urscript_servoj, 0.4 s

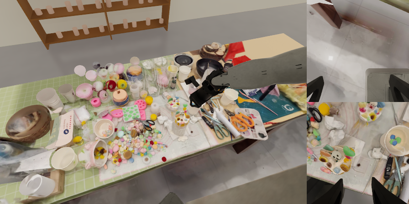R joints -30 -96 65 122 -115 -32 -35, 380 -453 259, 27 -3 -96, -5 -100 1, 38. L joints -26 50 -21 -108 65 30 -32, 327 330 21, 43 0 -90, 0 -100 0, 89. Torso joints -66. Base. Head -40 54. Camera 182 5 861, 44 -40 -80, -65 -76 2
servoj([-0.5295, -1.6750, 1.1428, 2.1319, -1.9987, -0.5521, -0.6161]) # right
rq_move(146) # right
servoj([-0.4625, 0.8703, -0.3711, -1.8888, 1.1270, 0.5247, -0.5591]) # left
rq_move(3) # left
set_torso([-0.066])
set_base([0.000, 0.000, 0.0000])
set_head([-0.6961, 0.9360])

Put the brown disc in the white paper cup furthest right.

servoj([-0.5464, -1.5663, 1.1184, 2.1686, -2.0227, -0.5604, -0.7496]) # right
rq_move(142) # right
set_base([0.000, 0.000, 0.0006])
set_head([-0.6959, 0.9350])
